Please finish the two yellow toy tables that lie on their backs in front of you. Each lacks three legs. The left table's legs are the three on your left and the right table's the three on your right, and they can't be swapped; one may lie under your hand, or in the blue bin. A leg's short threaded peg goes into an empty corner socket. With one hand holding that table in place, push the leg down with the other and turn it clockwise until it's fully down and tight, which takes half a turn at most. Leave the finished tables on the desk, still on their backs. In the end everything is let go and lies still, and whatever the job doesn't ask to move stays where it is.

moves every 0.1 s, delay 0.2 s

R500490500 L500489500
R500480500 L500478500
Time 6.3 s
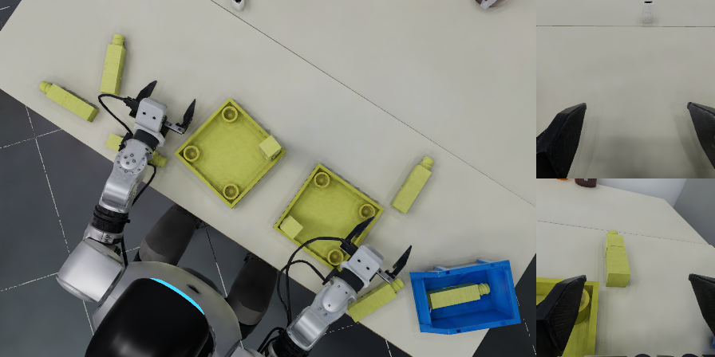C587 R560743237567524571574476437083e498735170 L453755308538536585590505457083e419737225

R500482500 L500469500
R500491499 L499467500
R505504506497499506464 L507475489501505499490
R511509514495498510464 L515483479502509498490
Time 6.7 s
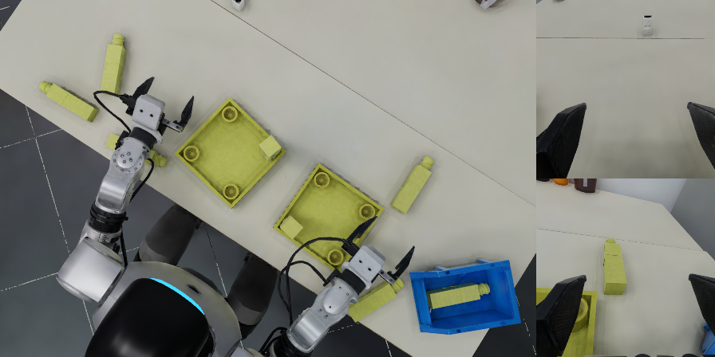C587 R560738237567523570574475437083e500735171 L453747309538536585590506457083e419736226

R513514515492498513478 L522487471502513497494
R511518511490499516500 L527486469501515497500
R509517509491499516500 L527485469501515497500
R508515508491500516500 L527487467500515497500
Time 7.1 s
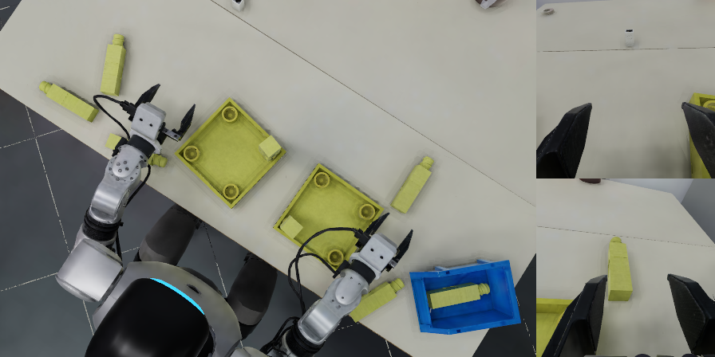C587 R563740242563533571578479441048e507735176 L457741302547533582586505449074e417736225

R507514508491500515500 L527489466499515498500
R507513508490500515500 L528489465499516498500
R504510504493500511500 L519493476499511499500
R504510503493500511500 L518496475499510499500
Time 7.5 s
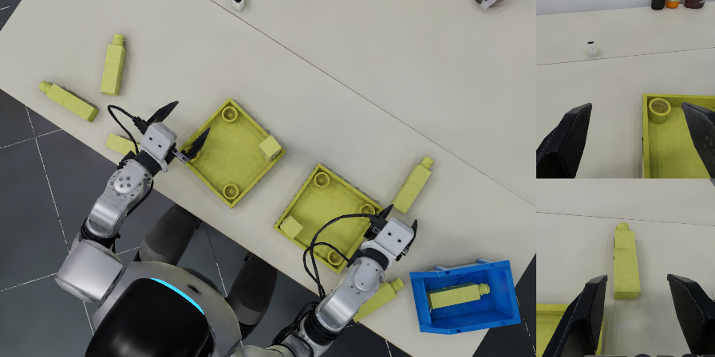C587 R566744246555550567581487443048e515733184 L466736291561531573576503435073e415735222

R504508505492499513500 L520497471499512499500
R505506507492499513500 L522496469499512499500e484492503
R503508505491499514500 L523496468501513499500e478489509
R502509506490499514500 L527493463501515496500
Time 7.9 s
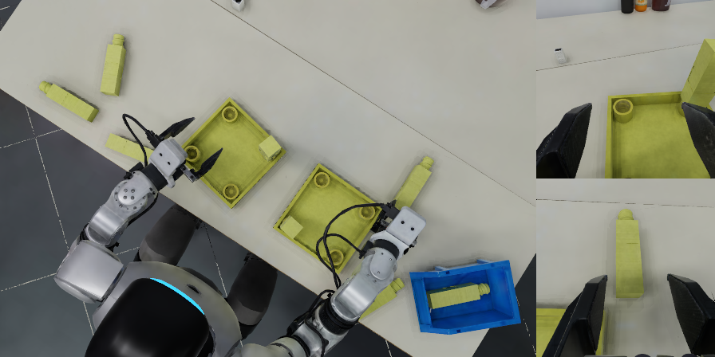C587 R568746248547563562583492445048e522729190 L473735282571531564566502425073e412734221

R502508506490499514500 L528492461501515495500
R500506503493500510500 L529493460502515494500
R499504500497500505500 L528496459502516493500
L525498463503514493500
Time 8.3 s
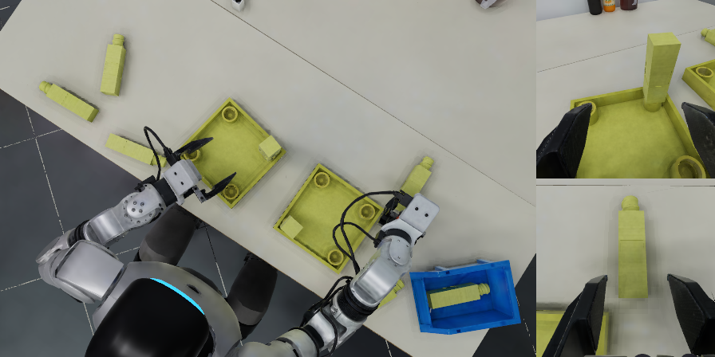C587 R569748251537576554584498446048e528723196 L481735271580530552553503415073e406730224

R500496503 L523506465503514495500
R501496503 L523510464502515495500
R501496503 L519509469501514495500
R500496503 L518509471501514495500
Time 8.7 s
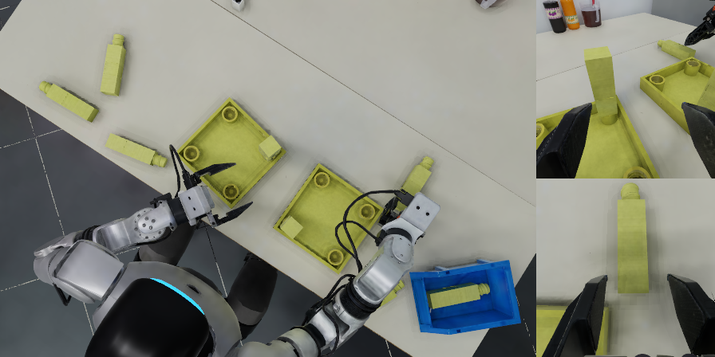C587 R569750250535578552584499446048e528722197 L491734258590521538538502408073e405729225

R501496502 L516509473500513495500
R501498501 L515510475500512496500
L510507481500509497500
Re504497497 L508506484499508498500
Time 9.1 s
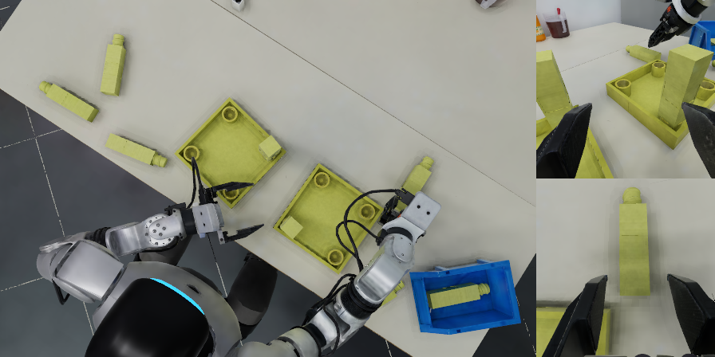C587 R569749251534578553584500446048e529721197 L497737249596515523523502403073e406730225

Re504496497 L507505485498507498500
L507505487498507498500
R498502500 L506504489498506498500
L505503490498505499500
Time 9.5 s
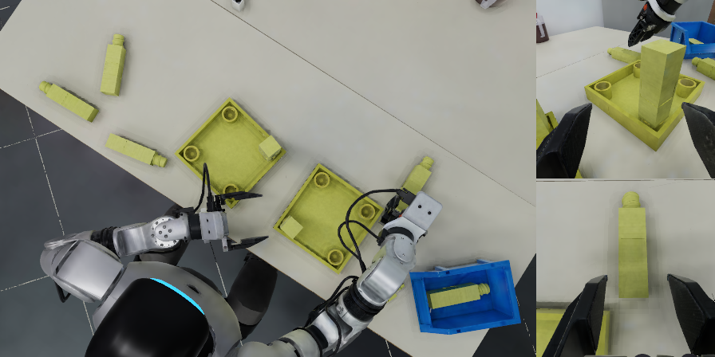C587 R569748251534577554584500446048e529721197 L500739244598513513513502401073e408731226

L505503490498505499500
L505503490498505499500
L504504491498505499500
L503503493498503499500
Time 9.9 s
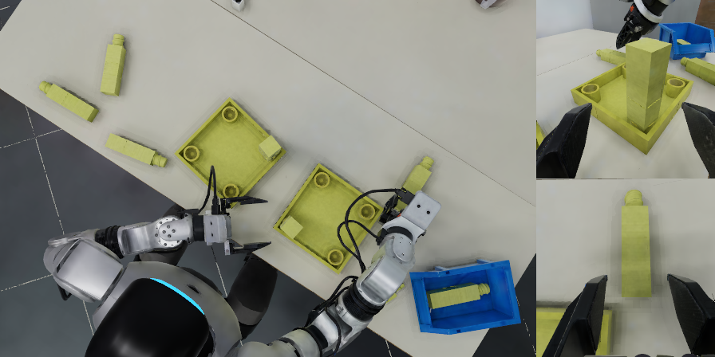C587 R569749251534577554584500446048e529721197 L501740241599511507507501400073e409732227

L501501496
L501500497
L500500497
L500500497
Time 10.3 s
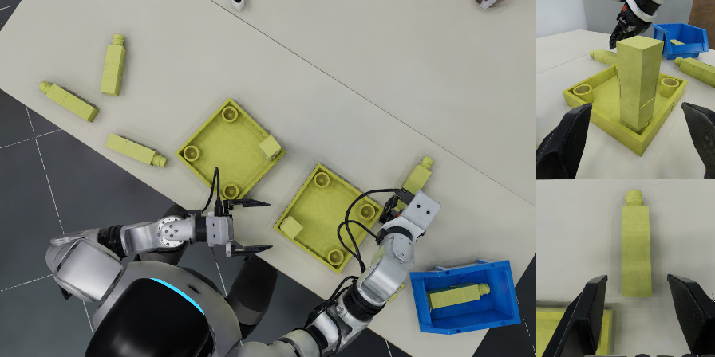C587 R569749251534577554584500446048e529721197 L502741239599510504504501400073e410732227

L500500498
L500501498
L500501499
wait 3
R503508502 L512502500500499500500
R505516505 L524503500
R506523506 L530505500
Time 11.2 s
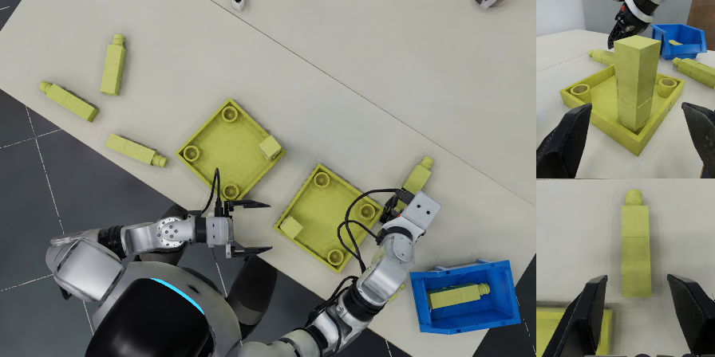C587 R569749251534578553584500446048e529721197 L503741239599510504504499400073e411733227

R504526507 L528509500501499503500
R504522505 L521508501501499503500
R503517505 L516507501
R503511503 L509505501
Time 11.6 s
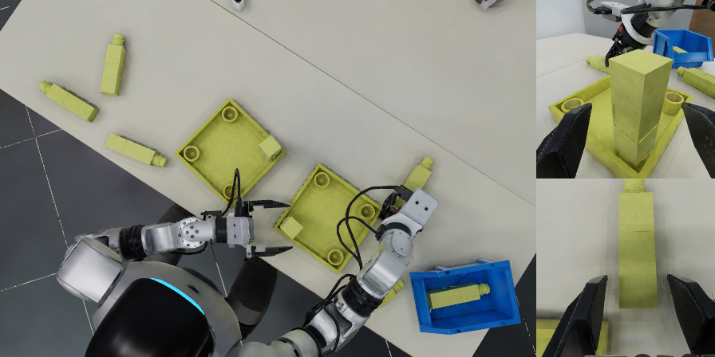C587 R570757253533578553584501446048e528722197 L513741239600509505505498400073e419736228

R501508502 L506503501
R501503502500500499460 L503501501501500501460
R500502502500500500460 L502500500501500500460
R500501501500500500468 L501500500501500500460
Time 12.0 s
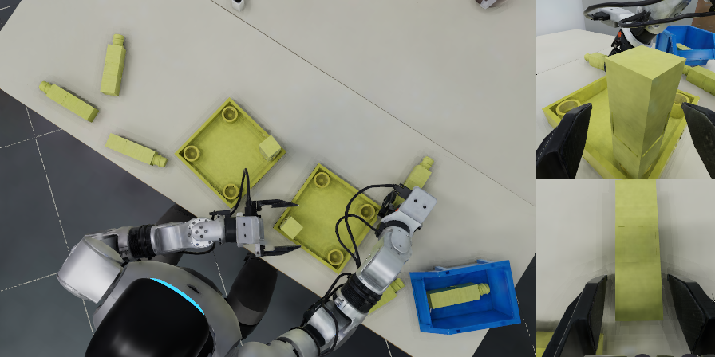C587 R571761253534578553584501446040e528722197 L516743239599510505505498400066e423737229

R500500501500500500470 L501499501501500500460
R499500501500500500470 L501499501501500500460
R499500501500500500470 L501499501501500500460
R500489501 L501501500
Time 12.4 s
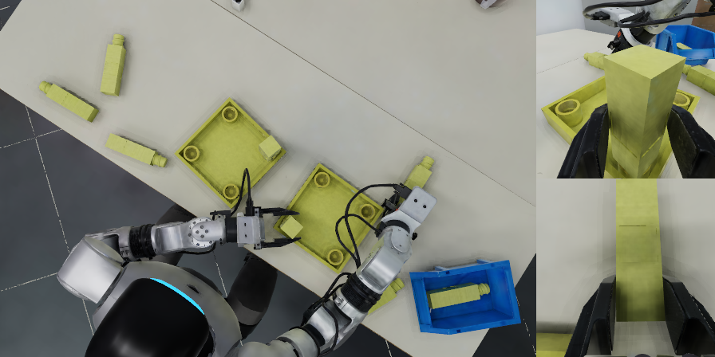C587 R571761253534578553584501446031e528722197 L516743239599511505505498400042e423737229

R500478501 L501502500
R498478501498496497490 L500502500
R497482501496492494490 L500502501
R493488503493486492490 L500502501
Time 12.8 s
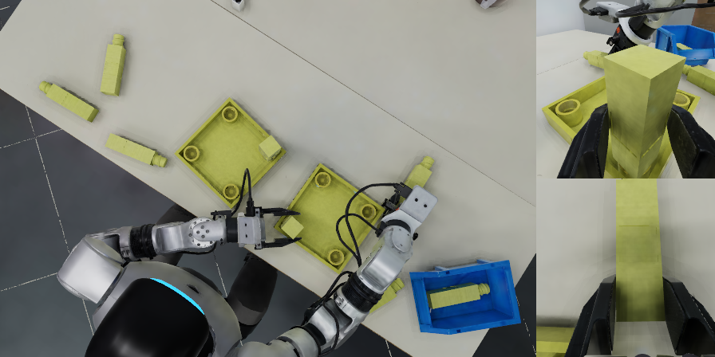C587 R571758253534578552584499446031e528721198 L516743239599510505505499400042e423737229

R491488504492482491490 L500502501
R490488505491480490490 L500502500
R489489505491480491490 L500502500
R489490505491480491490 L499502500
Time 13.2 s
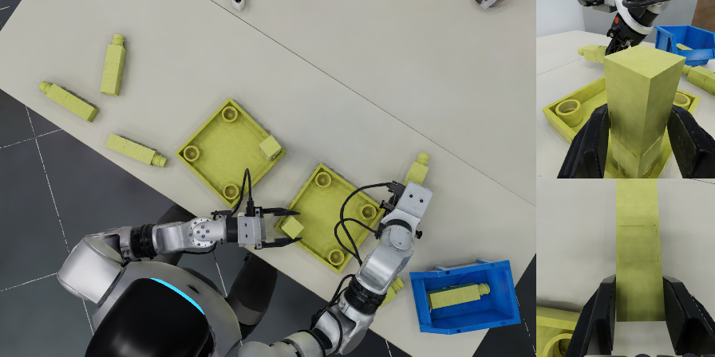C587 R569753253533580551591487461031e532718196 L516743239599510505505499400042e423737229

R490490504492480491490
R491489505492479491490
R490489505492479491490
R491489505492479491490
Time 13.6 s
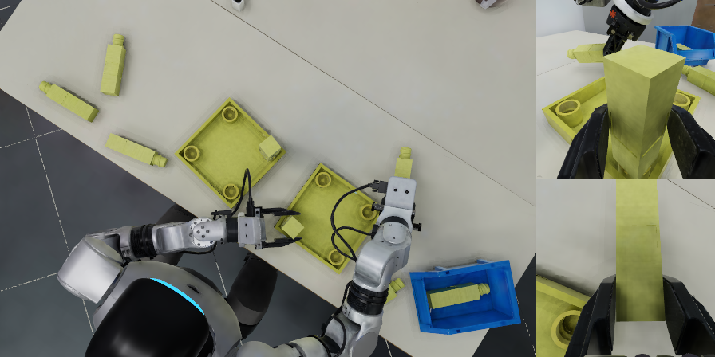C587 R565750255528582550596475487031e535713194 L516743239599510505505499400042e423737229

R491490504493480491490
R492490504493480491490
R491490504493480490490
R492489504494479490490
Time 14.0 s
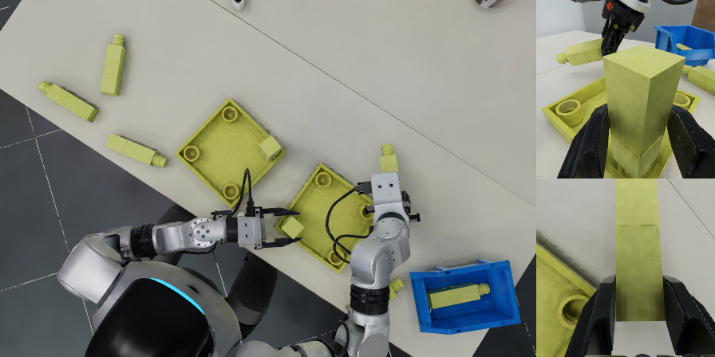C587 R561747256523585548593466515031e538707194 L516743239599510505505499400042e423737229

R492489504494479490490
R492489505495480490490
R492488505495480489490
R493488505495480489490
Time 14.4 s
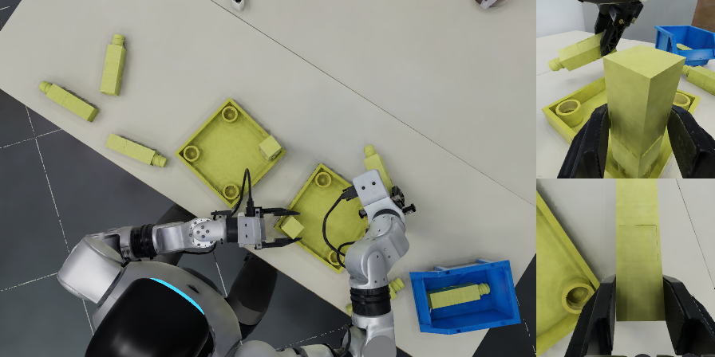C587 R557744257520587546581459542031e540702193 L516743239599510505505499400042e423737229

R493487505496480489490
R493488505496480488490
R493487504497480488490
R493486505497480488490
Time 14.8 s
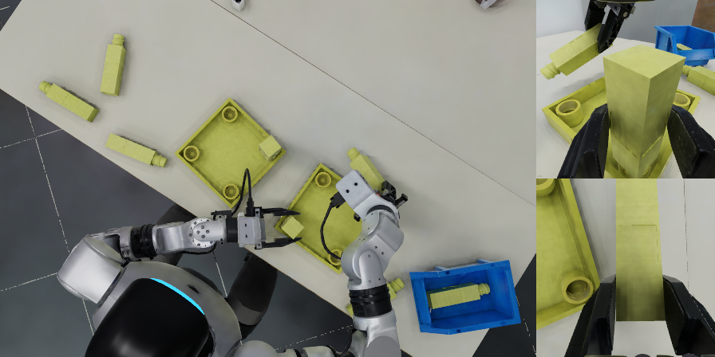C587 R553741258519588544562454564031e541698193 L516743239599510505505499400042e423737229

R493486505498480488490
R493486506499480487490
R493486505499480487490
R493486506499480487490
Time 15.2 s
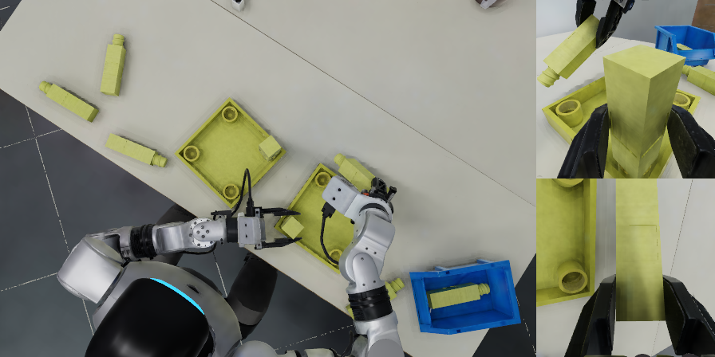C587 R549738258519587545537451579031e542694193 L516743239599510505505499400042e423737229

R493486506500480487490
R493486505501480487490
R493485505501480487490
R493485506501480487490
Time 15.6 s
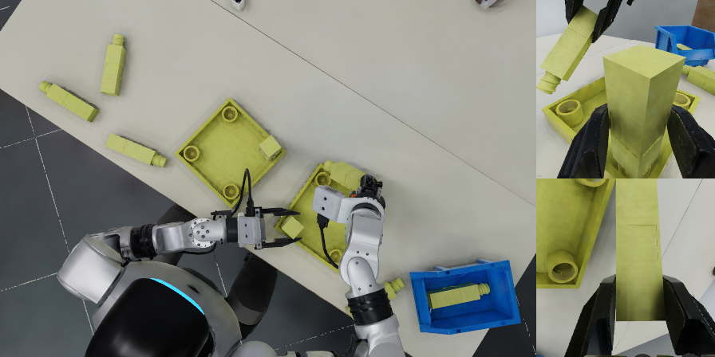C587 R545736259519586547508450586031e542691192 L516743239599510505505499400042e423737229

R493486506502480487490
R493486505502480487490
R492486505503480487490
R492486506504480487490
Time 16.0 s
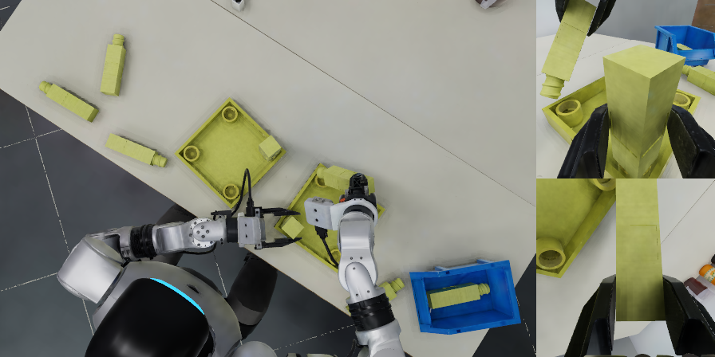C587 R542733260519584552479452585031e542689190 L516743239599510505505499400042e423737229

R493487506504480487490
R493488506504480487490
R493488505504480487490
R493489504504480486490
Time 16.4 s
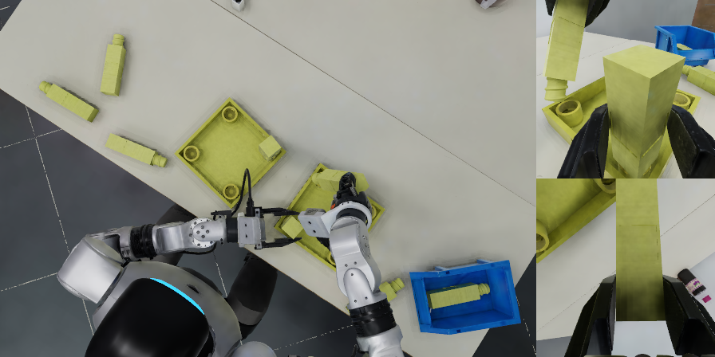C587 R538730261517580558452455575031e542687189 L516743239599510505505499400042e423737229

R493490505504480486490
R493491505504481486490
R493492505504481487490
R494493504505481486490
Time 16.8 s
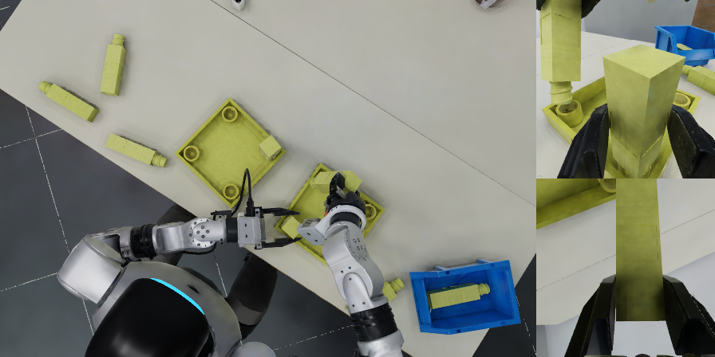C587 R534728261513576564428463558031e542685187 L516743239599510505505499400042e423737229

R494494504505481486490
R494495505505481486490
R494496504504482486490
R496497505504483486490
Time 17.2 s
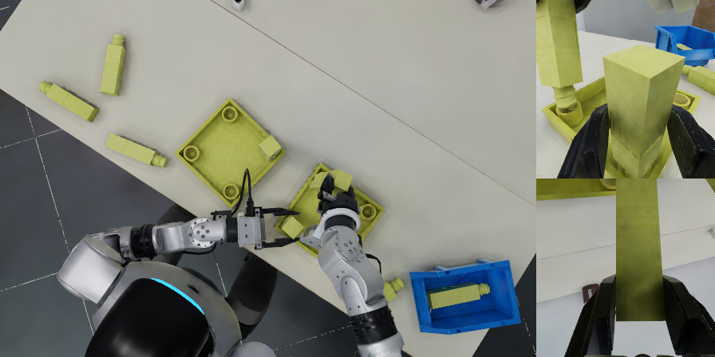C587 R531728261507572569411473537031e542684187 L516743239599510505505499400042e423737229

R496497505504484486490
R499497505504488489490
R497498505504489490490
R497499505504489489490
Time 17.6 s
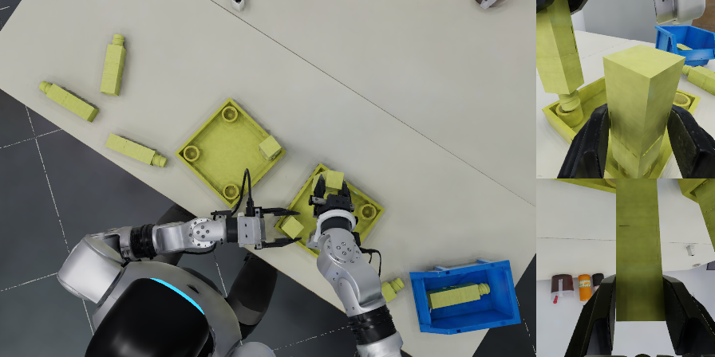C587 R528728262503569572402487516031e542684187 L516743239599510505505499400042e423737229

R497500504503490489490
R500498503503494493490
R502497503502498497490
R503496503
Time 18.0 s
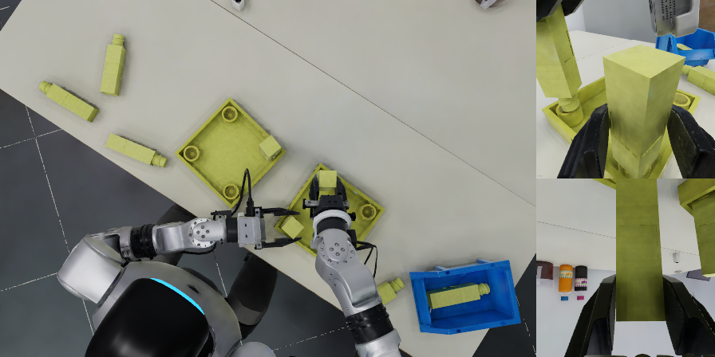C587 R526729262501567575400498503031e542685187 L516743239599510505505499400042e423737229

R504496504
R504495504
R504495504
R503495503
R502496503
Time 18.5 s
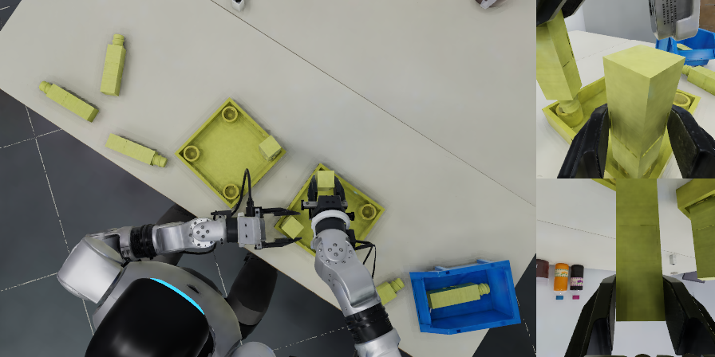C587 R526730262500567575400500501031e542685187 L516743239599510505505499400042e423737229

R501498502
hold
hold
hold
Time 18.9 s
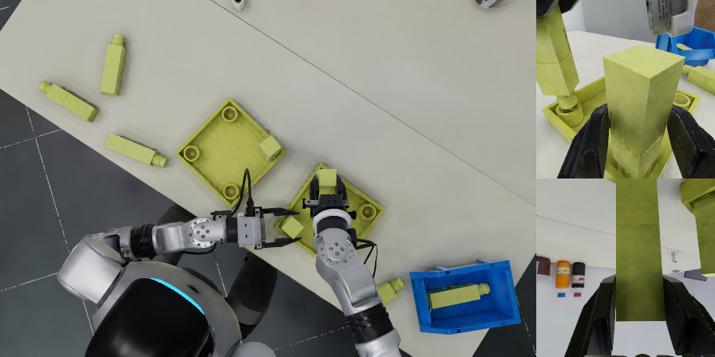C587 R526729263501566575400500501031e542685187 L516743239599510505505499400042e423737229

hold
R502502500501500501490
R505503501502500501490
R505502501
R504503501
R502506500
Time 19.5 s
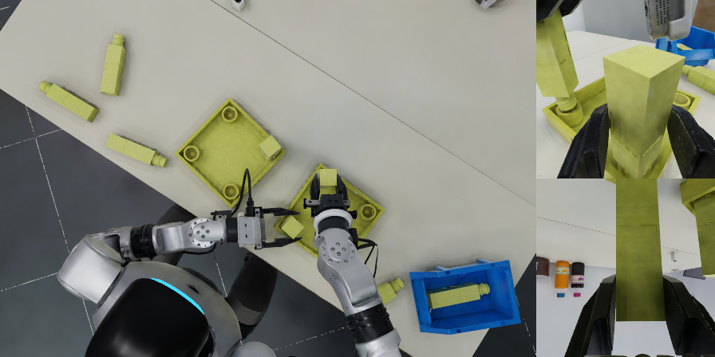C587 R527729263500565576400499501031e542686187 L516743239599510505505499400042e423737229

R501507499
R500508499
R500509499
R500508499
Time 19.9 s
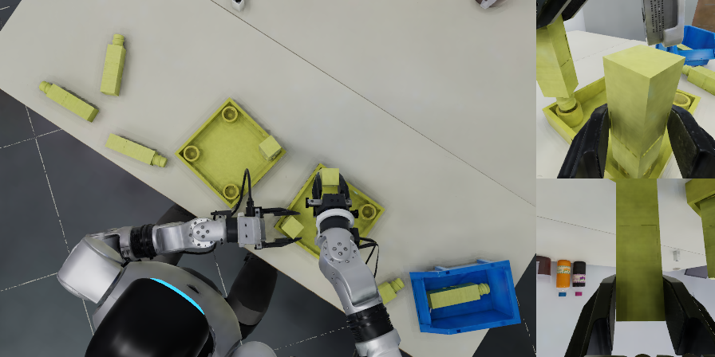C587 R528731264501564577400499501031e542687187 L516743239599510505505499400042e423737229

R500509499
R499509499
R499508499
R500509499
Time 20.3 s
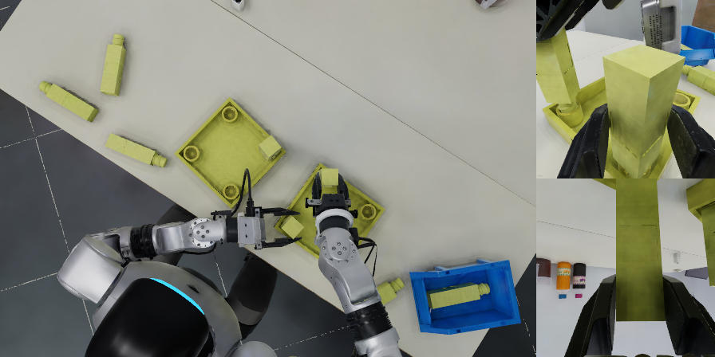C587 R528733264501564577400499502031e542688187 L516743239599510505505499400042e423737229

R499510499
R499509499
R499509498
R498512498
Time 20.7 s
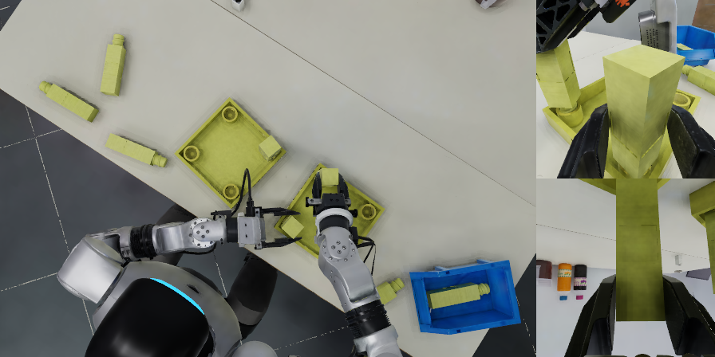C587 R528735264501563577400500502031e542689188 L516743239599510505505499400042e423737229

R498512498
R500500500500500500490
R500500500
hold
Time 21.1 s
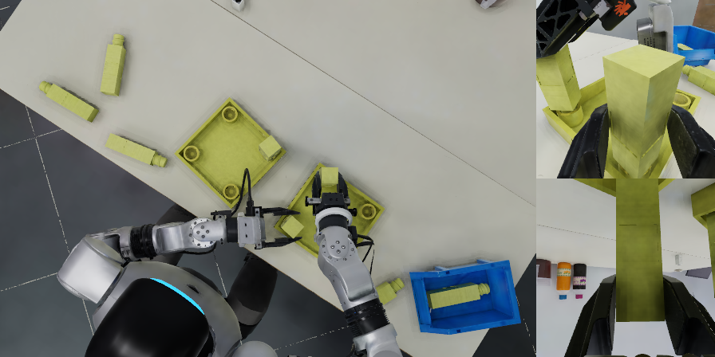C587 R528736265501562578400500502031e542690188 L516743239599510506506499400042e423737229

hold
hold
R500501500500500500514
R500501500500500500513
R500501500500500500510
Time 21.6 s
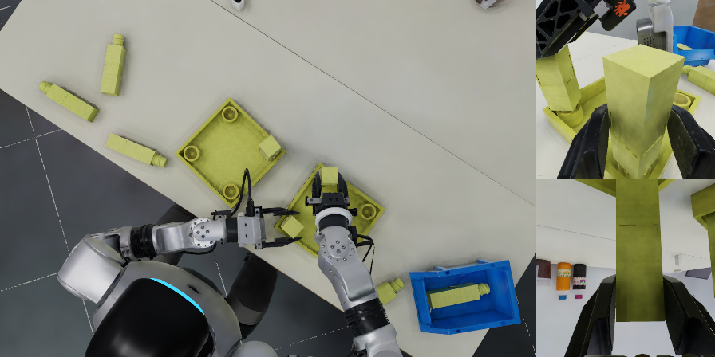C587 R528736264501562578400500502032e542690188 L516743239599510505506499400042e423737229

hold
hold
hold
R499501499495500501518
R499501498490499501518
